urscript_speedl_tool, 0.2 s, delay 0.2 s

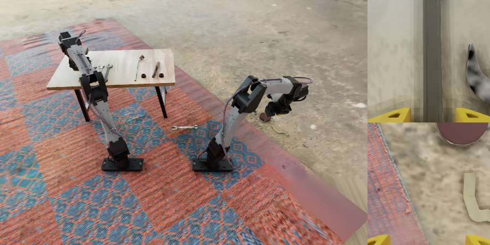R 469 851 976, -9 92 37, 97 0 22, 44. L -533 690 1162, -7 82 57, 100 4 6, 25. Camera 990, 0 68 73, 100 0 0

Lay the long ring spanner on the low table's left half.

speedl(in_tool([0.000, 0.000, 0.000, 0.00, 0.00, 0.00]), a=5) # right
rq_move(132) # right
speedl(in_tool([-0.058, 0.062, -0.190, 0.00, 0.05, -0.04]), a=5) # left
rq_move(123) # left
